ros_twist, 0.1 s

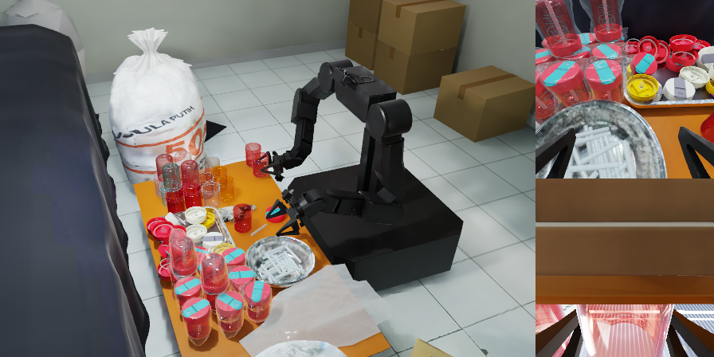R 304 -290 54, 100 1 -3, -1 100 0, 69. L 440 235 161, 92 1 -39, 0 -100 -2, 99. Camera 920 1478 1268, -28 -77 -56, -94 35 0

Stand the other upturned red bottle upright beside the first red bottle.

right_twist: {linear: {x: 0.000, y: 0.000, z: 0.000}, angular: {x: -0.05, y: 0.00, z: 0.00}}
right_gripper: {position: 0.081}
left_twist: {linear: {x: 0.000, y: 0.000, z: 0.000}, angular: {x: 0.00, y: 0.00, z: 0.00}}
left_gripper: {position: 0.099}
